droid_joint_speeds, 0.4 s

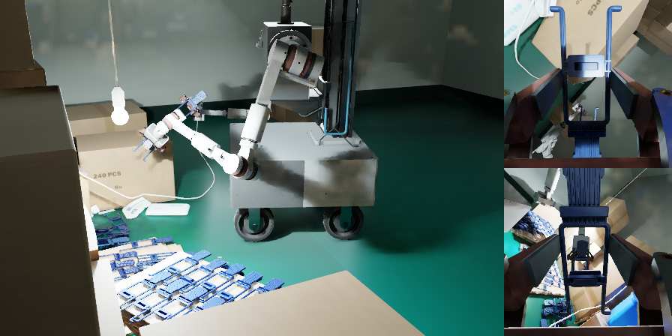R joints 108 -71 -89 -73 118 92 -138, 469 -191 488, 7 98 18, 62 -18 76, 55. L joints -110 -70 136 -104 -57 44 -98, 610 29 389, 30 -85 -44, 71 -11 70, 55. Torso joints 43. Base. Head -5 58. Camera 270 1958 975, -4 -94 -34, -100 4 0

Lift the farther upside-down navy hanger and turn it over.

[0.00, 0.00, 0.00, 0.00, 0.00, 0.00, 0.00, 0.44, -0.24, -0.16, 0.57, 0.85, 0.97, 0.56, 0.46, 0.44, 0.000, 0.000, 0.000, 0.000, 0.00, 0.00]
